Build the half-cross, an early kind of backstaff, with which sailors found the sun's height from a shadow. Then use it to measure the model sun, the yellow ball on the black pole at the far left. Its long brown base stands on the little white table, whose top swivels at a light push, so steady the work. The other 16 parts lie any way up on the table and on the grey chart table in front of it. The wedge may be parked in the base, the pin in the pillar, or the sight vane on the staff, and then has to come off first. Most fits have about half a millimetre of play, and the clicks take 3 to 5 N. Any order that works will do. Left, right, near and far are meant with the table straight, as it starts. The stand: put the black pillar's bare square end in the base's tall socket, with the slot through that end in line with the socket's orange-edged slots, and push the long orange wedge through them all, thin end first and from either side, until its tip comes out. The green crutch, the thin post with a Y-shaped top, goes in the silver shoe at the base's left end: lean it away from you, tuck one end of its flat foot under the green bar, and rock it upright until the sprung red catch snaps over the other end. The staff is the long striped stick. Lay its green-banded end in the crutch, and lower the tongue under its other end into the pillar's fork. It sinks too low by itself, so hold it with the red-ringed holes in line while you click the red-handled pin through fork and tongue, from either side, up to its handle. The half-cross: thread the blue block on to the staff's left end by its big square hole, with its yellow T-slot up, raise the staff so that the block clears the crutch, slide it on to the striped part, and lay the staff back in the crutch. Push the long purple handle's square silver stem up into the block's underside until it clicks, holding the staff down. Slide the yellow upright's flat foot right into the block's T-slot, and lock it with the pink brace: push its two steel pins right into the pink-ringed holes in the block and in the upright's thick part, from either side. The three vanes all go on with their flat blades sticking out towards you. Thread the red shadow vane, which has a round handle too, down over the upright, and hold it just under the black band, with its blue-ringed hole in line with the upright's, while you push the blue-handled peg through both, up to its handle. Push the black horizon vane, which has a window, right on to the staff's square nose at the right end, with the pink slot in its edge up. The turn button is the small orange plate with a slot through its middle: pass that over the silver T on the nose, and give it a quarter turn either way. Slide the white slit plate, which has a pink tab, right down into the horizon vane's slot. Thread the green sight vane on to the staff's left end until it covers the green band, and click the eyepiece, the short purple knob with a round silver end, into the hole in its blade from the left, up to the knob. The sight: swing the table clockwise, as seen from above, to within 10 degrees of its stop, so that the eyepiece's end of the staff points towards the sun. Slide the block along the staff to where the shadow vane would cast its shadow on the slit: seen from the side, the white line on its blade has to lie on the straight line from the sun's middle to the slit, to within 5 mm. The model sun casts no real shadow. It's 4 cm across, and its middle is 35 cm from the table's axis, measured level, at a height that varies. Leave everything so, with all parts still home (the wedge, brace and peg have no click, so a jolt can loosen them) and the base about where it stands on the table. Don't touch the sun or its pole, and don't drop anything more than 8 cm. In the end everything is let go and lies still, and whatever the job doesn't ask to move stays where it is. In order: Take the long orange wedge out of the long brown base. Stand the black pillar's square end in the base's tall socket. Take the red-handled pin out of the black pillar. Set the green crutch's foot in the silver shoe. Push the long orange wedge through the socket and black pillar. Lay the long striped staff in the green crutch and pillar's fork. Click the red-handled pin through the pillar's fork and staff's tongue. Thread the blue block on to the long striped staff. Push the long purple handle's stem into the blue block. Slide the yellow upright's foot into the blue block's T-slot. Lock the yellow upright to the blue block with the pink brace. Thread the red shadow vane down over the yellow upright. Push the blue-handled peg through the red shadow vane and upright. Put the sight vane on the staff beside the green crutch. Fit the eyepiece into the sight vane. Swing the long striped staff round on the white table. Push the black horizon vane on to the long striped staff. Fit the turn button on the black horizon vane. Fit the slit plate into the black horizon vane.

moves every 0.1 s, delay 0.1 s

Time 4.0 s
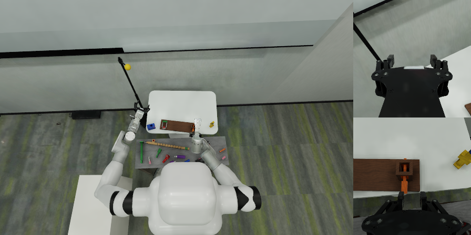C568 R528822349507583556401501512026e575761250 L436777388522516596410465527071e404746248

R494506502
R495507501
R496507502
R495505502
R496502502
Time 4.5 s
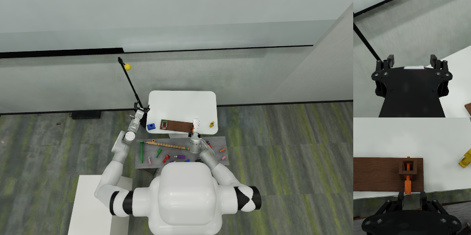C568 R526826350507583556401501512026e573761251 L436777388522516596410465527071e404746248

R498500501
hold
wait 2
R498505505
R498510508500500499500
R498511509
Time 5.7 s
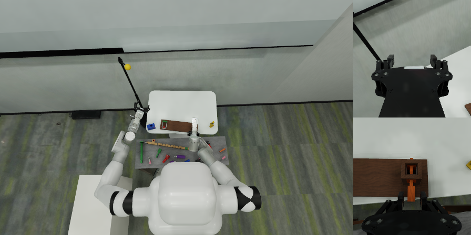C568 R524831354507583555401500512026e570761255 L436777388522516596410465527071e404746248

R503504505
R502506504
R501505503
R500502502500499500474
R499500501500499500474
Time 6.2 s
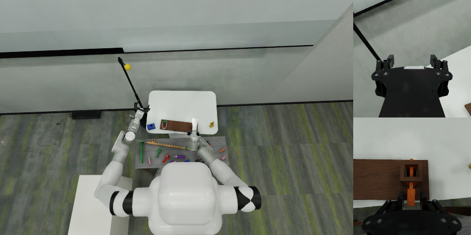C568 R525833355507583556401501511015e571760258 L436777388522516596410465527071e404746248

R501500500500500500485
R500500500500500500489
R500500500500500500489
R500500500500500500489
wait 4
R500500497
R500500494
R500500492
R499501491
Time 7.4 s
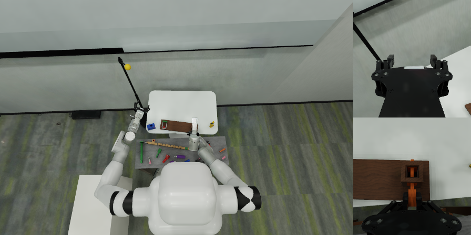C568 R525833354507583556401501511011e571760257 L436777388522516596410465527071e404746248

R499501493
R498501492
R498501490
R498501492
R498501495
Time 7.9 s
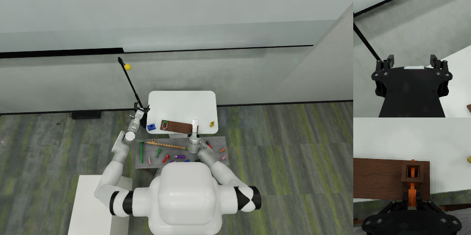C568 R525833351507583556401501512011e572760255 L436777388522516596410465527071e404746248

R498501497e503499503
R498501497e503499503
R498501499
R498501499
R498501499
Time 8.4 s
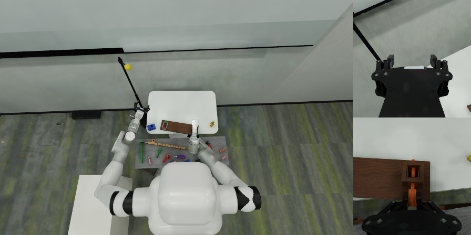C568 R525833351507583556401501511012e573760255 L436777388522516596410465527071e404746248

R498501499
R498501499
R498501499
R499499499
R500498499
R500497502
R501498506
R502498509
R502498510500499500490
R501497508
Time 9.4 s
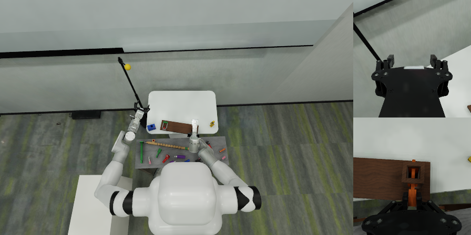C568 R525833352507583555401502510012e573760257 L436777388522516596410465527071e404746248

R501498509501499500490
R502498510501498501490
R502498508
R502499506
R502500506500499500490
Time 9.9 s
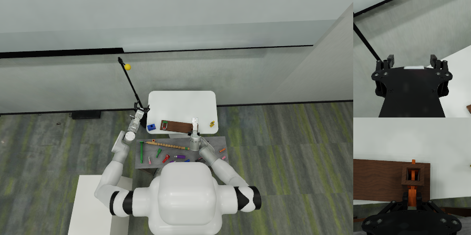C568 R525833355505583555400501508012e574759259 L436777388522516596410465527071e404746248

R501500505
R501499503
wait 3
R502498503
R503497504
R503497506501498500490
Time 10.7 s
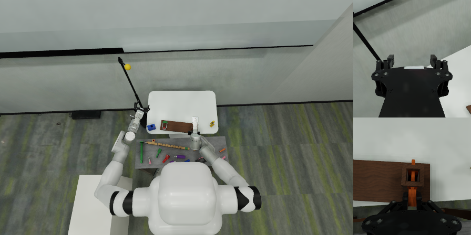C568 R526833356505583555400501506012e574759260 L436777388522516596410465527071e404746248

R503498508
R503498510501498500490
R502498510500498500490
R501498505
R501498501
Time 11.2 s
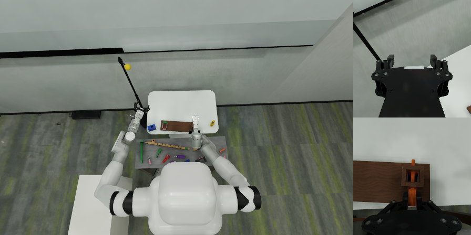C568 R526833358503584555400501503011e575758261 L436777388522516596410465527071e404746248

R501498501
R501498501
R501498501
R501498501
R501498501
R501498502
R501499502
R500499502
R500499502
R501499502
R501499502
R501499502
R500499502
R500499502
R500499502
R500499501
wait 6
L509507494493502500500
L518514489486504500500
L526516485487504499460
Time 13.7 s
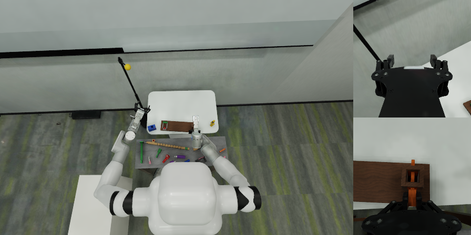C568 R527832358503583555400501503011e576758261 L439780386524526593411468532071e403746248

L528518485490503499460
L529521484491502500460
L529520484492502500466
L530520484493502500478
L529521484493502500491
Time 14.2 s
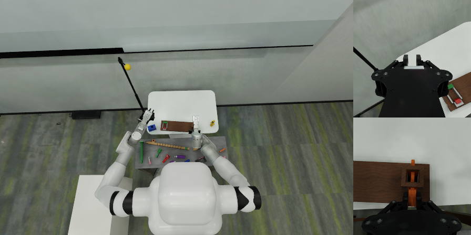C568 R527832358503583555400501503011e576758261 L452789379527540587412474539004e405747247

L529522484493502499500
L529522485494502499500
L529522484494502500500
L528523485493502500500
L528523486493502500500
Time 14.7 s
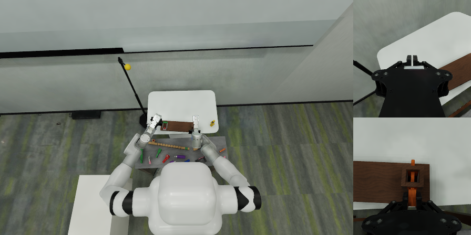C568 R527832358503583555400501503011e576758261 L467800372530550581413480545003e411751247

L527522487494501500500
L527522488494501500500
L528523488494502500500
L528522489494502500500
L527523490493502500500
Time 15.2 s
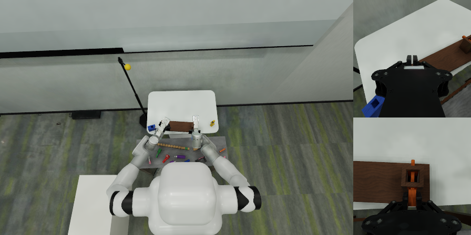C568 R527832358503583555400501503011e576758261 L480811365532558574414485549003e418754249

L527524490493502500500
L527524491493502500500
L526523493493502500500
L522520496493502500500
L518517497494501500500
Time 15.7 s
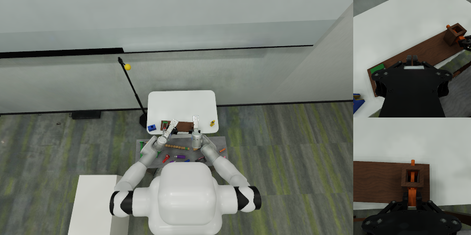C568 R527832358503583555400501503011e576758261 L493823361535567565416492553003e426756253

L515514498496501500500
L512512498496501500500
L507507499
L506505501498501500500
L506506501498501500500
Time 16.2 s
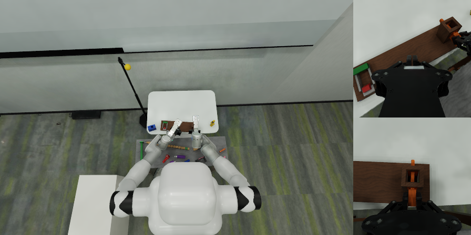C568 R527832358503583555400501503011e576758261 L498828361536571561416495555003e431756257

L506506501497501500500
L505506501
L505506502498500500500
L506506501497501500500
L505504501
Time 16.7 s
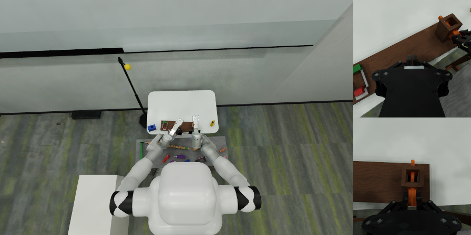C568 R527832358503583555400501503011e576758261 L501831361536574557417498556003e434756259

L501501501
hold
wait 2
L506507505499500500500
L509513510498500499500
L508510509
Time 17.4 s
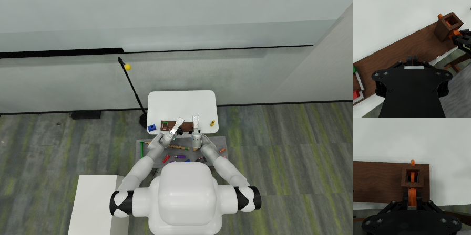C568 R527832358503583555400501503011e576758261 L503834363537574556417500556003e436755262

L503509508
L504509507
L503506505
L502505504
L503505505
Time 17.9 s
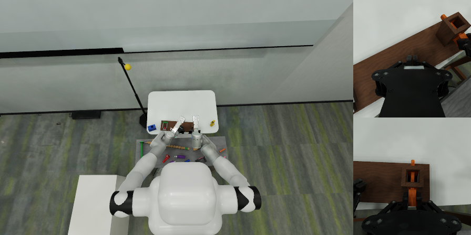C568 R527832358503583555400501503011e576758261 L504838366537575555417500556003e441754267

L503504504e501496510
L500504501e498496508
L497506500
L497507499
L498506499
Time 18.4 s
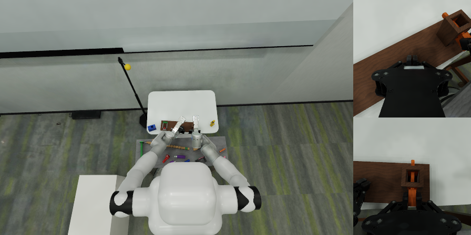C568 R527832358503583555400501503011e576758261 L505840367538574556417500556002e442753269

L498506498
L498506497
L497506496499500502505
L497506496499500502505
L497505496498500501505
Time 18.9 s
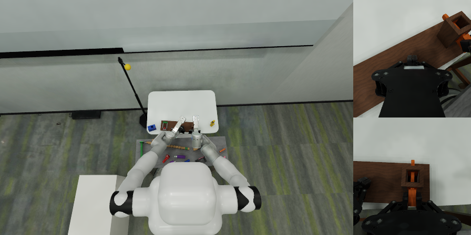C568 R527832358503583555400501503011e576758261 L505840367538574556417500556001e442753270

L497505496498500501505
L497506496499500501505
L497506496499500501505
L497505496499500501505
L497507496499500501505
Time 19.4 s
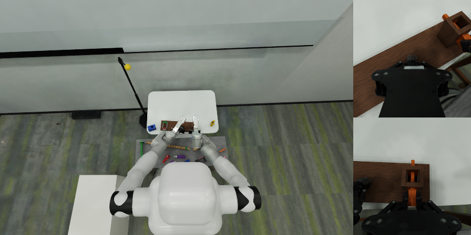C568 R527832358503583555400501503011e576758261 L505840367538574556417500556001e442753270

L496508495499500501505
L496509495498500501505
L496510494498500501505
L495509494498500502505
L495509494498500502506
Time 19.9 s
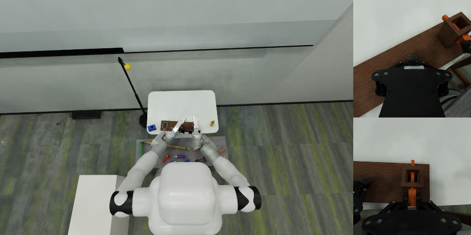C568 R527832358503583555400501503011e576758261 L506840368538573556417500556000e442752270

L495509494498500502506
L495509494498500502506
L495509494498500502506
L495509494498500502505
L495509494498500502506
L495509494498499502506
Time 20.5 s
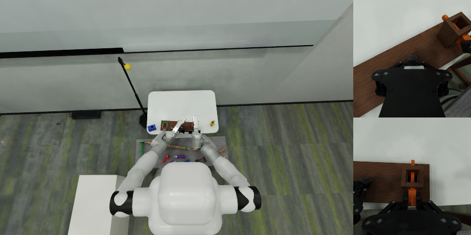C568 R527832358503583555400501503011e576758261 L506840368538573556417500556000e442752270

R501500501 L495509494498499502506
R502500501500501500490 L495509493498500501506
R502500498 L495509493498500501506
R502500496 L495509493498500501506
R501500493 L495509493498500502505
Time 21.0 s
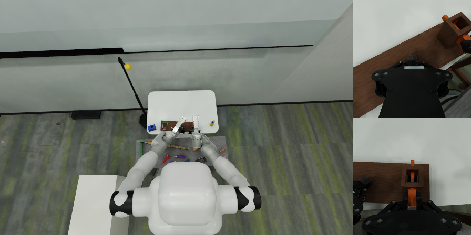C568 R527832358503583555400501504011e576758261 L506840368538573556417500556000e443752270

R500500500 L495509494498500502505
R500500500 L494509494498499502505
L494509494498499501506
L494509494498499501506
L494509494498500502506
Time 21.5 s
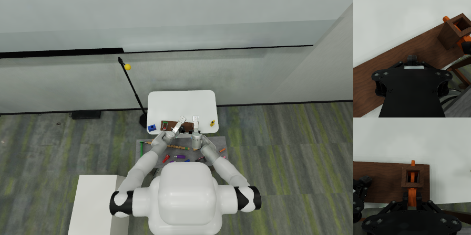C568 R527832358503583555400501504011e575759261 L506840368538573556417500556000e443752270

R501502498500502500490 L494509494498500502506
R502503497500503500490 L494509494498500502506
R501504496 L494509494498500502506
R501504495 L494509494498500502506
R501504494 L494509494498499501506
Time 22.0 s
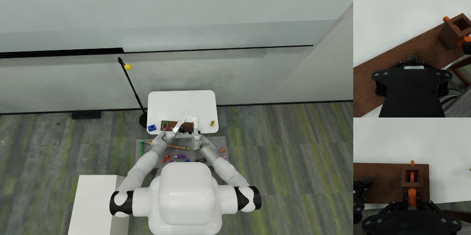C568 R527832357504583556400501506011e575759260 L506840368538573556417500556000e443752270

R501504493 L494509494498499501506
R501504494 L494509494498500502505
R501504496 L494509494498500502506
R501504496 L494509494498500502506
R501504496 L495509494498500502506
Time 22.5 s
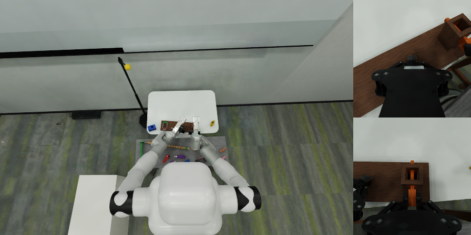C568 R526832356504583556400501507011e575759259 L506840368538573556417500556000e443752270

R501504497 L495509494498500502506
R501504497 L494509494498500502506
R501504497 L494509494498499501506
R501504496 L494509494498499501506
R501504496 L495509494498500502506
R501503497 L495509494498500502506
R501503497 L494509494498500502506
R501503497 L494509494498500502506
R501503497 L494509494498500502506
R501503497 L494509494498500502506
R501503497 L494509494498499502506
R501503498 L494509494498499502506
R501502498 L494509494498500501506
R501502499 L495509493498500501506
R501502499 L494509494498500502506
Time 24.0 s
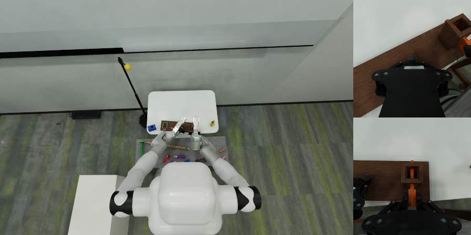C568 R526832356504583556400501507011e575759259 L506840368539573556417500556000e443752270

R501502499 L494509494498499502506
R501502499 L495509494498499502506
R501502499 L495509493498500502506
R501502499 L495509493498500501506
R501502499 L494509493498500501506
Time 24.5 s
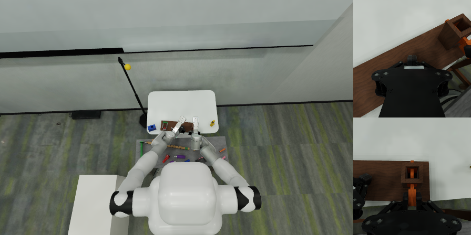C568 R526832356504583556400501507011e575759259 L506840368538573557417500556000e443752270

R501502499 L495509493498500502505
R501502499 L495509493498499502505
R501501499 L495509493498499502505
R501501499 L495509493498500501505
R501502499 L495509493498500501505
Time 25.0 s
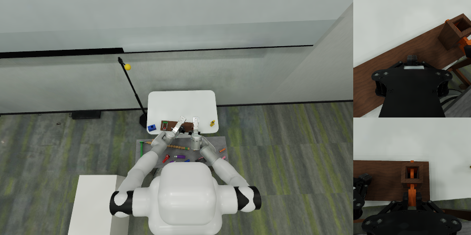C568 R526832356504583556400501507011e575759259 L506840368538573557417499556001e443752270

R501502499 L495510493498500501505
R501501499 L495509494498500502505
R501501499 L495509493498500502505
R501502499 L495509493497499502505
R502501498 L495509493498499502505
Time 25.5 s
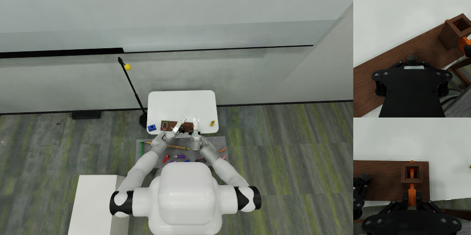C568 R526832356504583556400501507011e575759259 L506840368538573557417499556000e443752270

R502501497500501500490 L495509494498500501505
R502501494 L495509494498500501505
R501501492 L495509494498500501506
R501501494 L494509494498500502506
R502500494 L494509494498500502506
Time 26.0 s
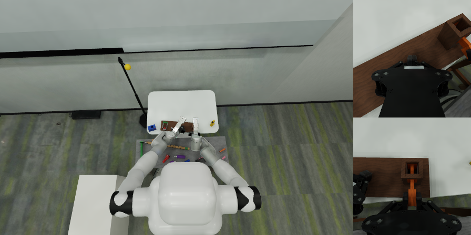C568 R526833354504583556400500507011e575759257 L506840368538573557417500556000e443752270

R501500493 L494509494498500502506
R501500493 L494509494498500502506
R501500494 L494509494498499502506
R501500493 L494509494498499502506
R502499494 L494509493498500502506
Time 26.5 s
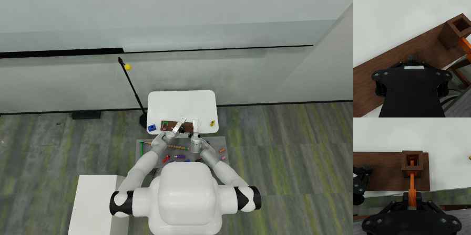C568 R526833350504583555400501507011e576760255 L506840368538573557417500556000e443752270

R502499494 L494509493498500502506
R501499494 L494509494498500502506
R502499495 L495509493498500501505
R502499495 L495509493498500501505
R502499494 L495509493498499501505
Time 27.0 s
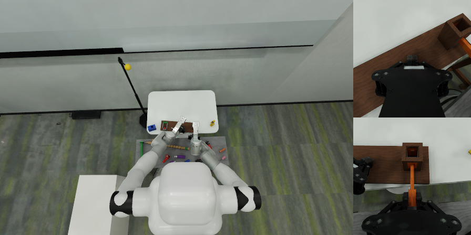C568 R526833347504583555400500507011e577760252 L506840368538573557417500556001e443752270

R502499495 L495509494498499502505
R502498495 L495509493498500502505
R502498494 L495509493497500501505
R501499494 L495509493497500501505
R502499494 L495509494498500502505
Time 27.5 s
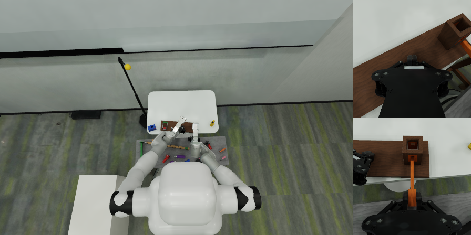C568 R525833343504583555400500507011e578760250 L506840368538573557417500556001e443752270

R502499494 L495509494498500502505
R502499496 L495509494498500502505
R502499496 L494509494498499502505
R502499494 L494509494498499501505
R502499495 L494509494498500501506
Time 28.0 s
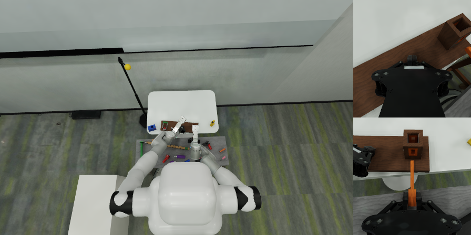C568 R525833340504583555400500507011e578760248 L506840368538573557417500556000e443752270

R502500495 L494509494498500502506
R502500495 L494509494498500502506
R502500495 L494509494498499502505
R502500494 L494509494498499502505
R502500493 L494509494498500502505
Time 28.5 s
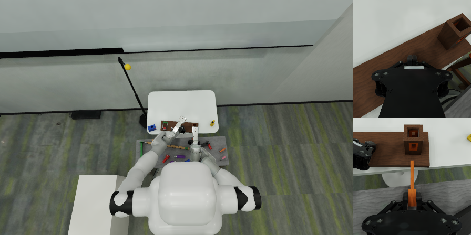C568 R525833337504583555400500507011e579760246 L506840368538573557417500556000e443752270

R502500494 L494509494498500502506
R502501494 L494509494498500502506
R502501493 L494509494498500502505
R502501494 L494509494498500502505
R502501493 L494509494498499502506
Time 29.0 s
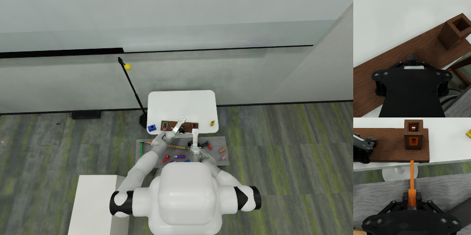C568 R524833335504583556400500507011e580760244 L506840368538573557417500556000e443752270

R502501492 L494509494498499502506
R502501493 L494509494498500502505
R502502493 L494509494498500501505
R502502492 L494509494498500501505
R502502492 L494509494498499502506
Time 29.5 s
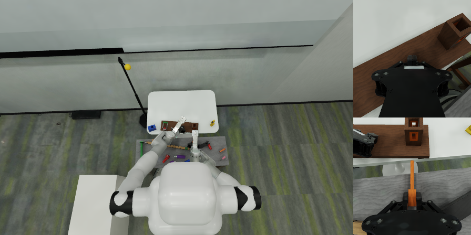C568 R524833332504583556400500507011e580760242 L506840368538573557417500556000e443752270

R502503495 L494509494498499502506
R502505498 L494509494498500502505
R502505498 L494509494498500501505
R502504498 L494509494498500501505
R500500500500500500490 L494509494498499502506
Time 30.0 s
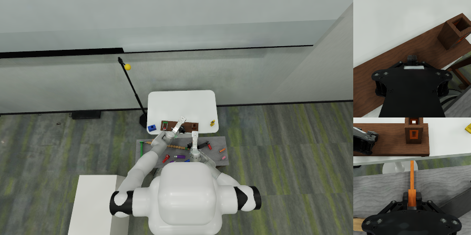C568 R524833331504583556400500507011e580760241 L506840368539573557417500556000e443752270

L494509494498499502506
L494509494498499502505
L494509494498500502505
L494509494498500502505
R500500500500500500515 L494509494498500502506
